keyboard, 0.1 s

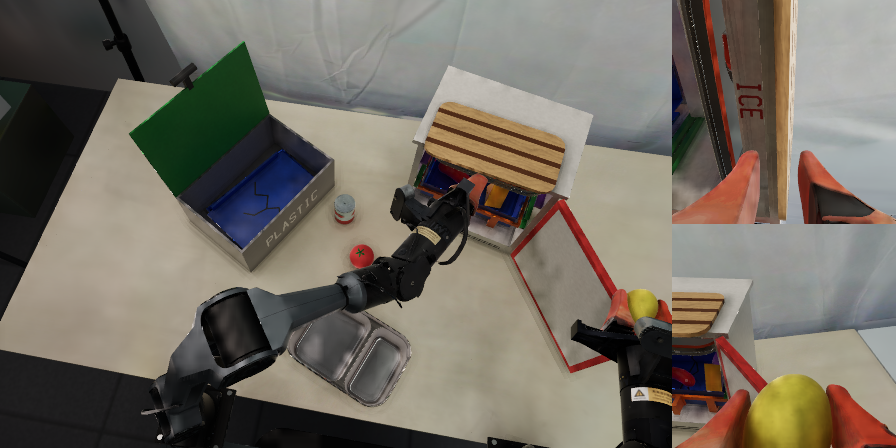R 395 613 171, 32 29 90, 94 -2 -33, 41. L 231 698 398, 65 7 76, 4 -100 6, 20. Camera 970, 0 90 43, 100 0 0

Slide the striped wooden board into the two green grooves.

R> x5 L> d3 r1 w3 q1 x1
